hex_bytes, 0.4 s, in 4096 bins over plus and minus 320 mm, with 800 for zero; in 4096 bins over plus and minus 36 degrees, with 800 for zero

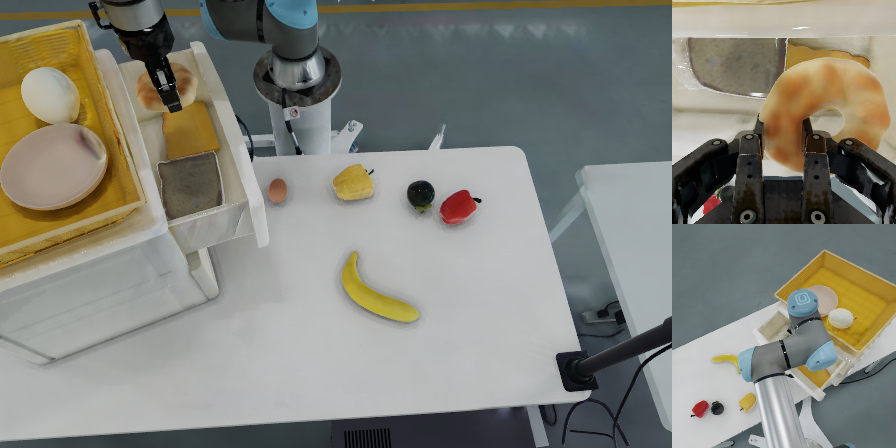R -273 627 571, 0 100 0, -40 0 92, 31. Camera 973, 1 88 47, 100 -1 0

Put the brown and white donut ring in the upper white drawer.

7F4813A6D800800800FFE
